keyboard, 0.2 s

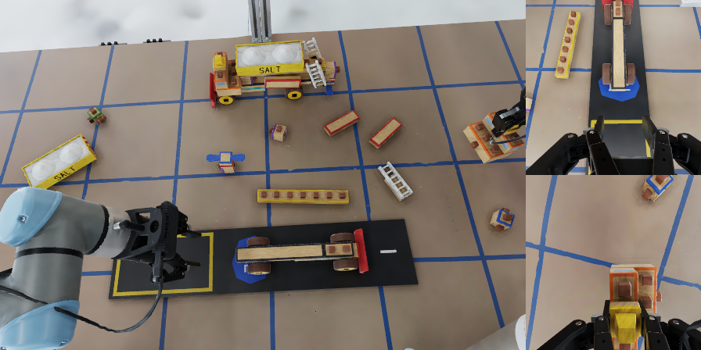R 520 706 406, 0 100 0, -96 0 -29, 32. L -174 665 129, 48 88 2, 4 0 -100, 54. Camera 807, -5 92 40, 100 6 0

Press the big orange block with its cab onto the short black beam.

R> d1 w1 x32
